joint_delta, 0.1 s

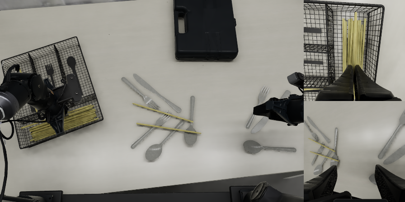R joints -38 85 -44 36 67 -49, 234 -331 145, 24 49 -84, -5 -85 -52, 59. L joints -9 92 -47 -7 47 65, 263 237 89, 6 -9 -99, -94 -34 -3, 4. Camera -2 0 849, 37 -3 -93, -3 -100 2

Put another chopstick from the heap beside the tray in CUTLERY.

R500500500500500500501 L516560551474408550496
